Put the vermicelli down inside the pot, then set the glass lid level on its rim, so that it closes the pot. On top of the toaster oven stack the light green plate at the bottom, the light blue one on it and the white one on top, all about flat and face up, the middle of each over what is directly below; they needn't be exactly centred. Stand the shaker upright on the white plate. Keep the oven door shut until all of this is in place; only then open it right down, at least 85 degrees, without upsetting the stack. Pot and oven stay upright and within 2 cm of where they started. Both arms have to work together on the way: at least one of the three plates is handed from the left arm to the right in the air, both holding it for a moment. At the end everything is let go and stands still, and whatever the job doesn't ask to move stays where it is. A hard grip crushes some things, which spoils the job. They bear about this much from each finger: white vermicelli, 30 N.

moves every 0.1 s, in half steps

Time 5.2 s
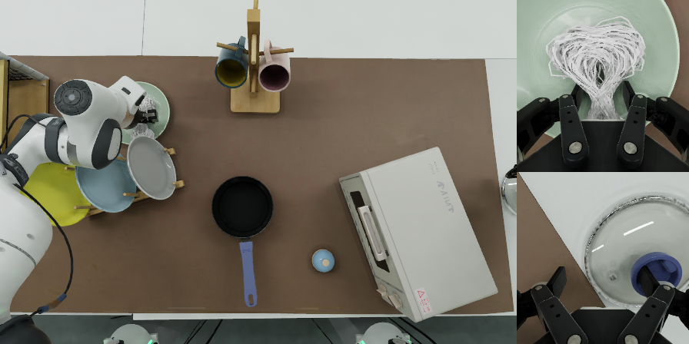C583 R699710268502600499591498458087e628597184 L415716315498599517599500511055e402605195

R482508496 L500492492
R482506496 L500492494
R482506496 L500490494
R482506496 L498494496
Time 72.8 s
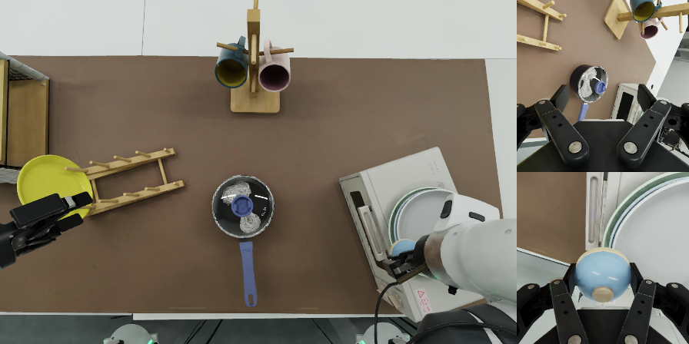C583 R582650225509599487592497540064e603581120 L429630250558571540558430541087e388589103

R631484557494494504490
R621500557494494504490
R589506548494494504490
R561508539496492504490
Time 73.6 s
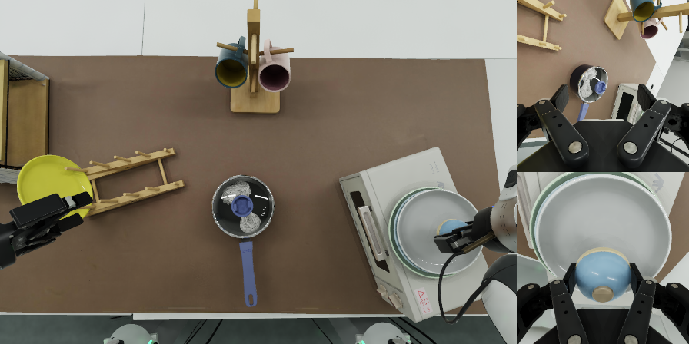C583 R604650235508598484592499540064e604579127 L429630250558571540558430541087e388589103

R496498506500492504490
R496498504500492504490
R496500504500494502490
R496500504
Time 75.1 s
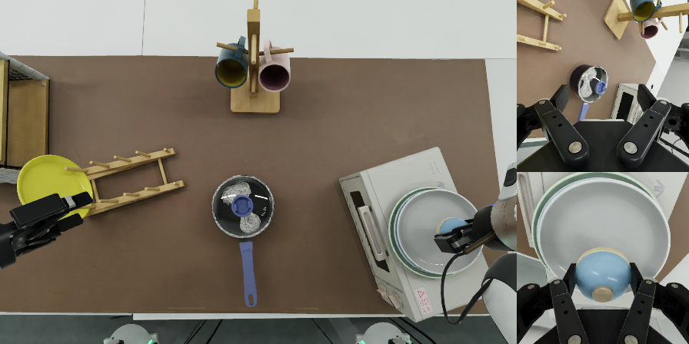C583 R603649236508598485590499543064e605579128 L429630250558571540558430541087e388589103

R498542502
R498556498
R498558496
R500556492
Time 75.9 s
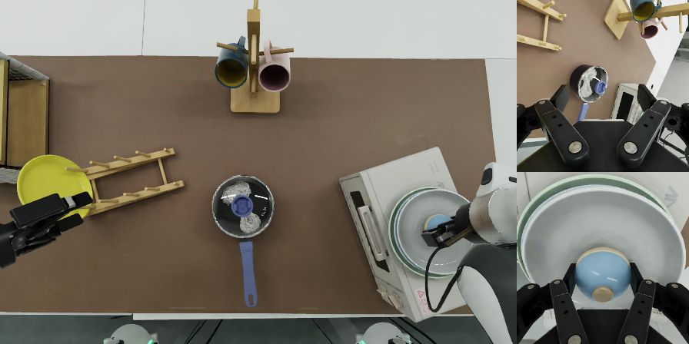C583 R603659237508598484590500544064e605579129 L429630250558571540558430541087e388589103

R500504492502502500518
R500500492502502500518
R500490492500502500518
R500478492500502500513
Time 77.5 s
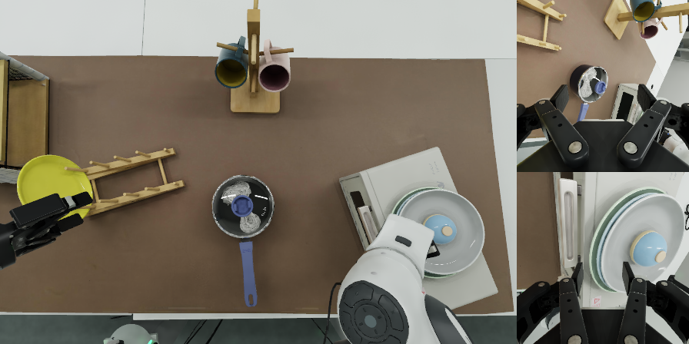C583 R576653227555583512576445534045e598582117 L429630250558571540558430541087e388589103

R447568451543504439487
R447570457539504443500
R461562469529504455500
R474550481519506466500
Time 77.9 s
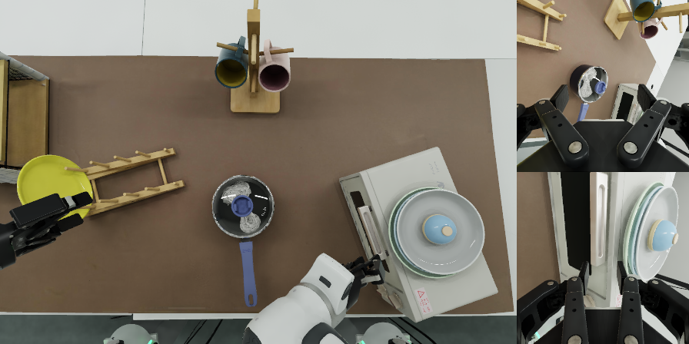C583 R565663219573562527558422522037e593582118 L429630250558571540558430541087e388589103

R496532496510508480500
R508514504504508488500
R514500508502508492500
R514494506504506494500
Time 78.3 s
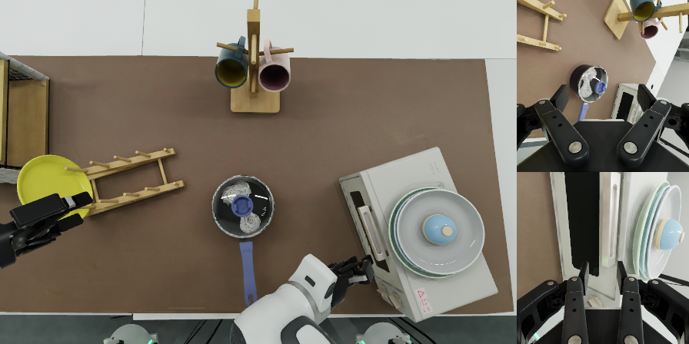C583 R564666219576559527555419520037e591581124 L429630250558571540558430541087e388589103

R514492504504506494500
R514494500504504494500
R512496500502504494500
R508498500
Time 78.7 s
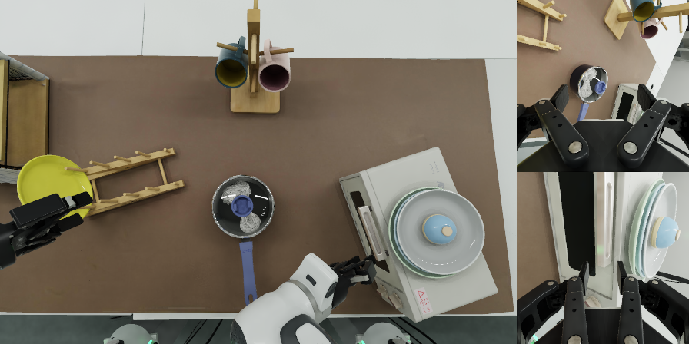C583 R565666219578556526553417518037e590581124 L429630250558571540558430541087e388589103

R504500500
hold
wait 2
R510510504
R522518508
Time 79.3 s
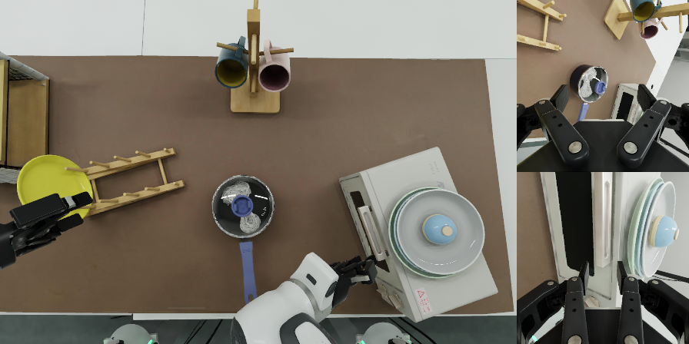C583 R566666219579556526553417518037e590581124 L429630250558571540558430541087e388589103

R538530513
R552540517
R552544519
R548540517
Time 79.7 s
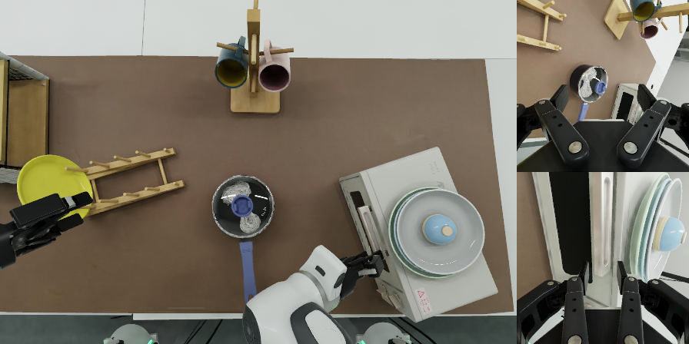C583 R572670221580555525552417518037e590581125 L429630250558571540558430541087e388589103

R536530511
R526522507
R516514504504496504500
R512508504504496504500
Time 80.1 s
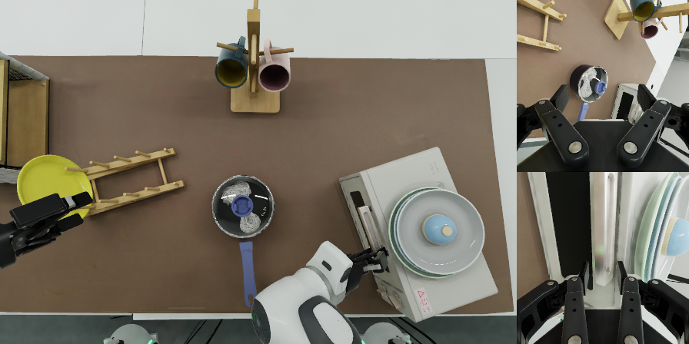C583 R575673222580555524552417518037e590581125 L429630250558571540558430541087e388589103

R510506502504496504500
R508504502
R508502502
R508502502
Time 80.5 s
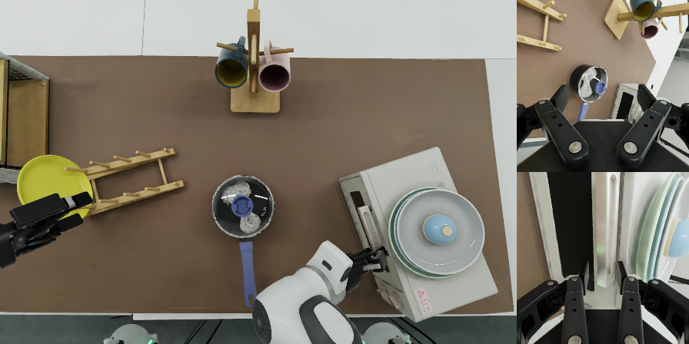C583 R575673223579556525553417518037e590581125 L429630250558571540558430541087e388589103

R508498500504498502462
R506494498504498500462
R504490496502498500463
R500500492500498500476
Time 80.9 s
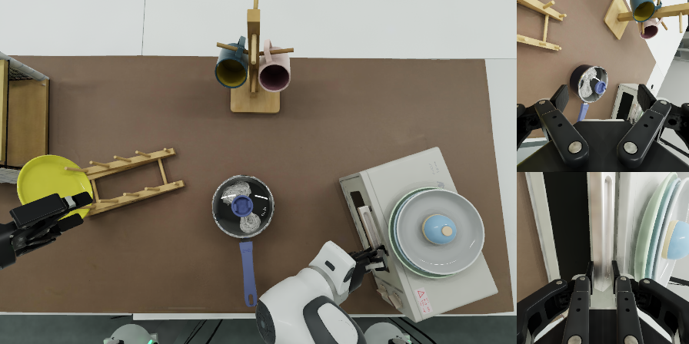C583 R576673223579555527553417517024e590581124 L429630250558571540558430541087e388589103

R494500490500500498476
R490500490500500496476
R478504485502500488490
R466506481504500480490
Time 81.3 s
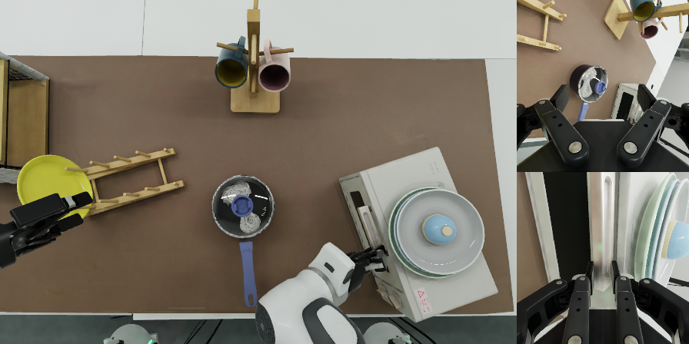C583 R575673223579554529551416516024e590581124 L429630250558571540558430541087e388589103

R453510477505502474490
R447514475505504472490
R443518475503508472490
R443522477501512474490
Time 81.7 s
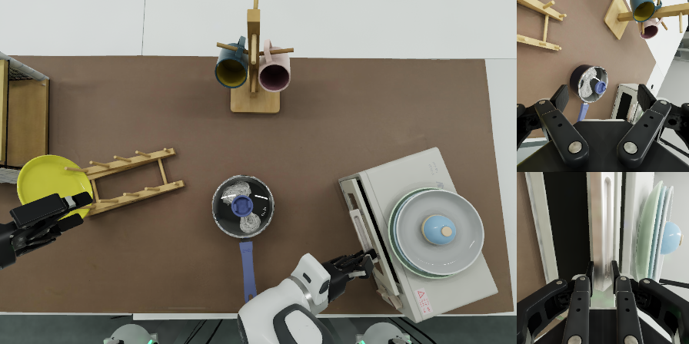C583 R570674221585540535538408512023e588581133 L429630250558571540558430541087e388589103

R445524477500512478490
R446526479500514480490
R454524481498514486490
R458524483498512492490
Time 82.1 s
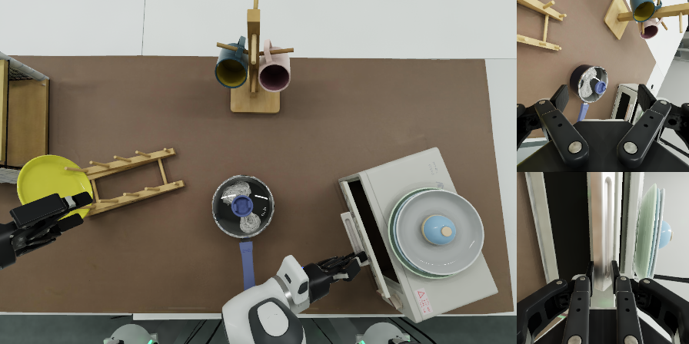C583 R566676219589529535527404509023e586583152 L429630250558571540558430541087e388589103

R466520485496510498490
R472518487496510502490
R478514488494508508540
R484512488494508512540
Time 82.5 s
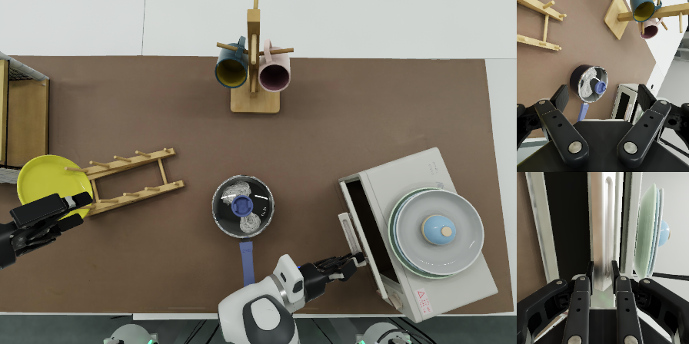C583 R565676219590527534525404508028e586584157 L429630250558571540558430541087e388589103

R494506486490508520540
R506494488489508526538
R522480488487506530525
R536468487489504532513
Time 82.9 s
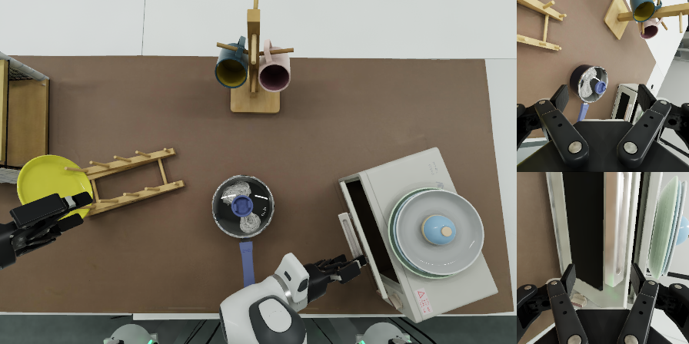C583 R565679217587541529538409514069e587582148 L429630250558571540558430541087e388589103

R540470479491502530500
R539476471493500530500
R535490465493500530500
R529504461491498532500
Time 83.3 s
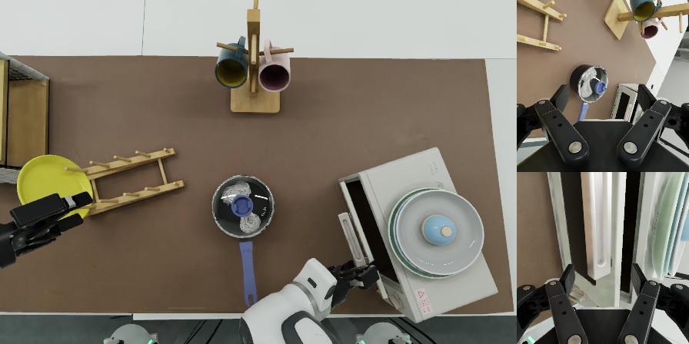C583 R570677214579555527552416516070e590582123 L429630250558571540558430541087e388589103

R525518471489498532500
R522528482487498532500
R508532486487500528478
R494534486487500524478
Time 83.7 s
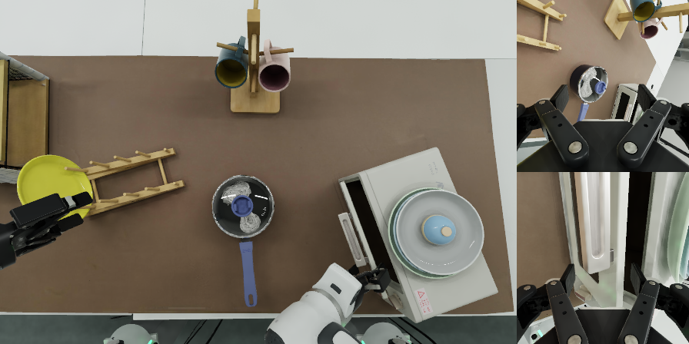C583 R573680212569567525565426520062e594584111 L429630250558571540558430541087e388589103

R468532481488500516479
R449532477490500510494
R437536473492500506500
R429544472492502504500
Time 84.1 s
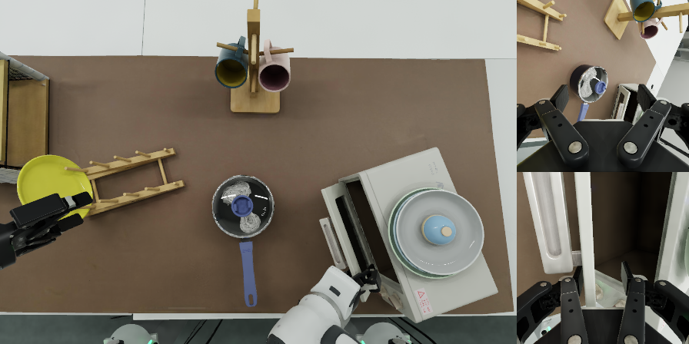C583 R569683210565571526568430521048e595584111 L429630250558571540558430541087e388589103

R427556474492504504500
R429562476490504504500
R434570479488506506507
R438572483488506506507
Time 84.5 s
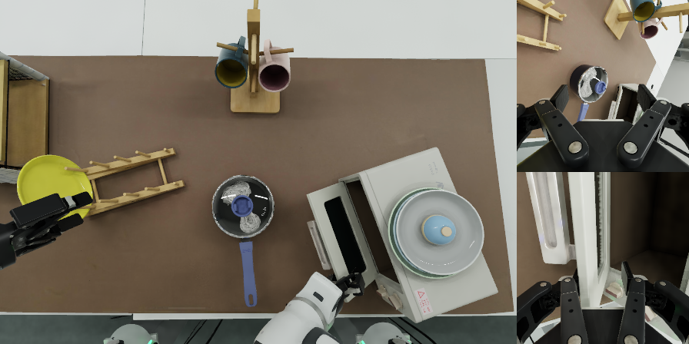C583 R562691206564572527569431522051e593583115 L429630250558571540558430541087e388589103

R448576487488506504516
R454578493488506502510
R466576501490506500509
R474578505492506500500
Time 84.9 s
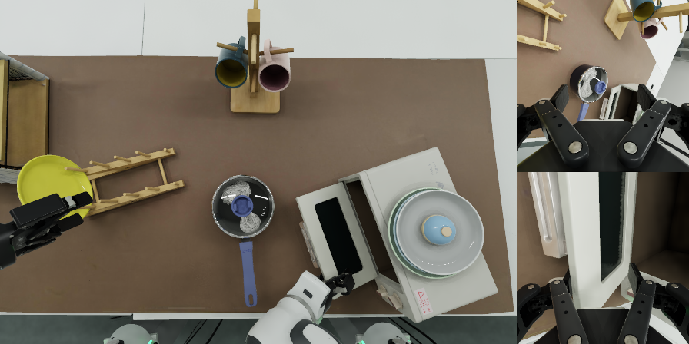C583 R558700204563573525570432522064e590581124 L429630250558571540558430541087e388589103

R476566507492506500500
R480556506492504500500
R474528505492504498500
R466506503494504498500
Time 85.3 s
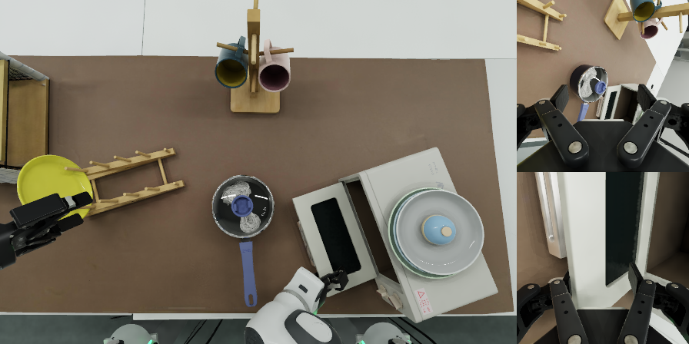C583 R557708204563574524570433524064e589581133 L429630250558571540558430541087e388589103

R458476499496504498500
R454452497496504498500
R456428495496506498500
R462408491494506498500
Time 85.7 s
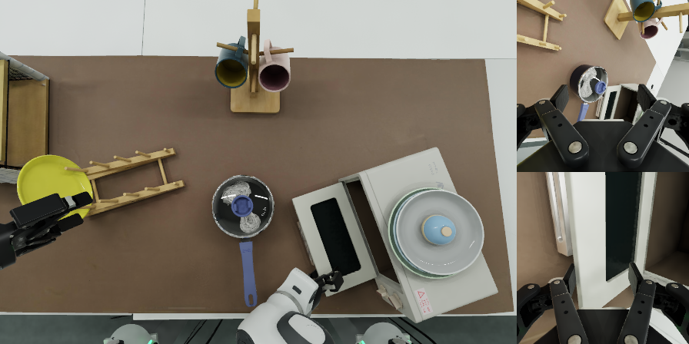C583 R553703204563574524571433523064e589581133 L429630250558571540558430541087e388589103

R468390491494504498500
R474378491
R478368488496502498523
R482366484496500498523
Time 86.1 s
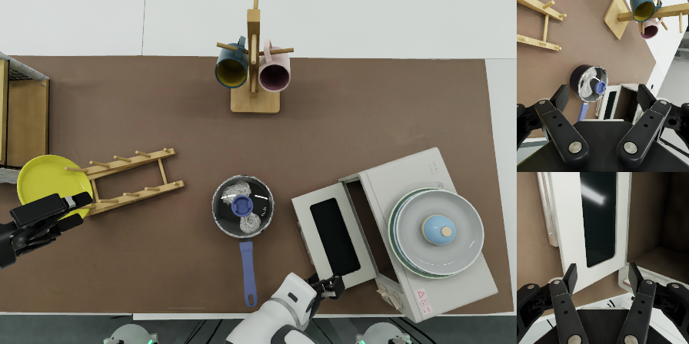C583 R549687205563574524570432522071e590581125 L429630250558571540558430541087e388589103

R488366484494502500522
R492370484494502500510
R494396486492502500500
R494422486490502500500
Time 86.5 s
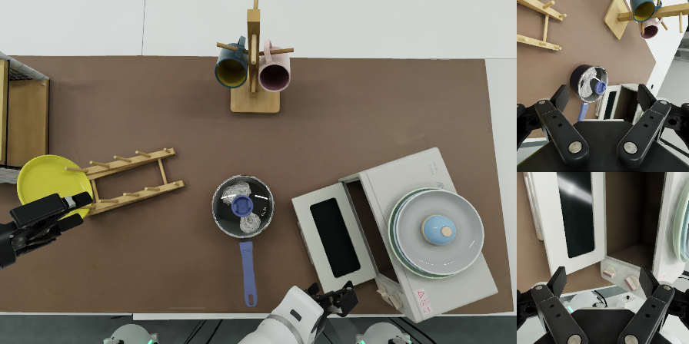C583 R549670204563573526570432521087e593583116 L429630250558571540558430541087e388589103

R494458486490502500500
R496480486490504500500
R496494486488504500500
R496496486488504500500
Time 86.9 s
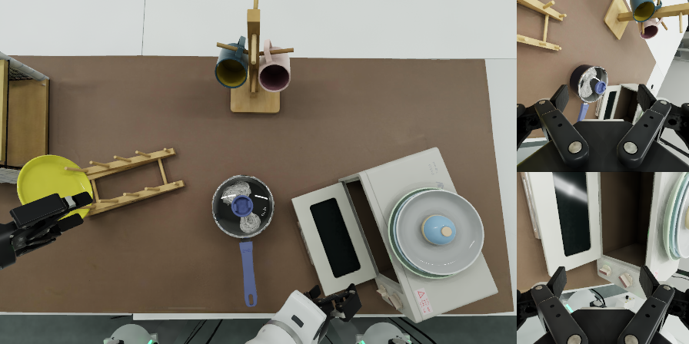C583 R549666204563573526570432521087e594583114 L429630250558571540558430541087e388589103

R496496488488504500500
R496496488488502500500
R494496490490502500500
R494498496494502500500
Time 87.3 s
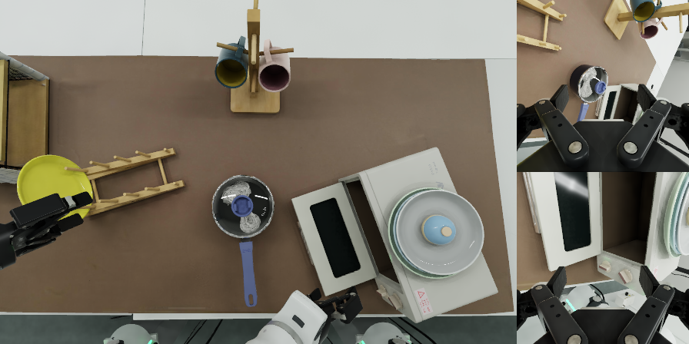C583 R549665203563574523570433523087e594583114 L429630250558571540558430541087e388589103

R494500498
R496504502
R496506502
R496508504
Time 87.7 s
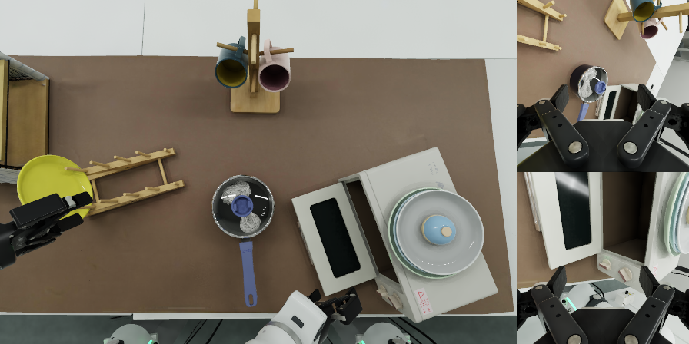C583 R548665202563574522571433523087e594583115 L429630250558571540558430541087e388589103

R498506504
R498504504
hold
hold
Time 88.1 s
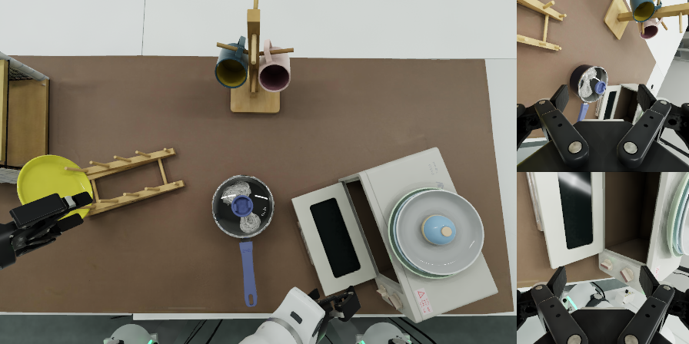C583 R548666203563575521571433524087e593582117 L429630250558571540558430541087e388589103

hold
hold
hold
hold
hold
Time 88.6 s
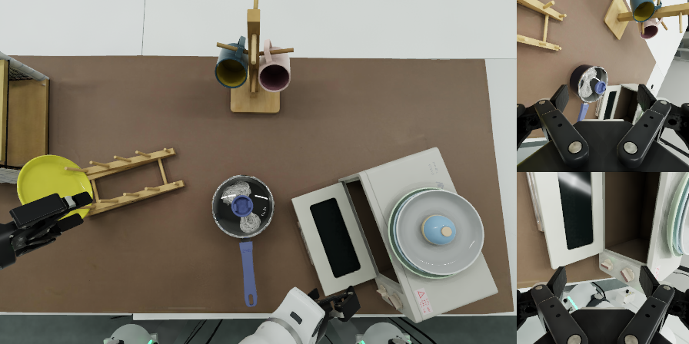C583 R548666202563575521571433523087e593582117 L429630250558571540558430541087e388589103

hold
R502498502
R504498502
R504496502
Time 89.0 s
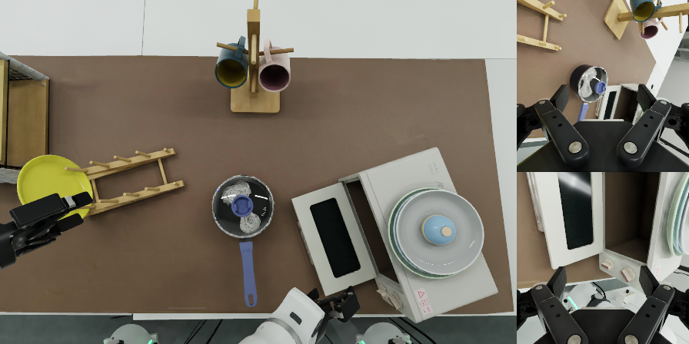C583 R548666202563575521571433523087e593582117 L429630250558571540558430541087e388589103

R504496502
R502496502
R502498500
R502498500
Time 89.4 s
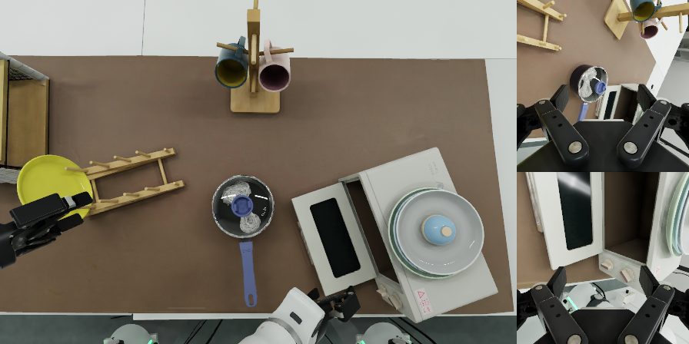C583 R548666203563574521571433523087e593582117 L429630250558571540558430541087e388589103

done
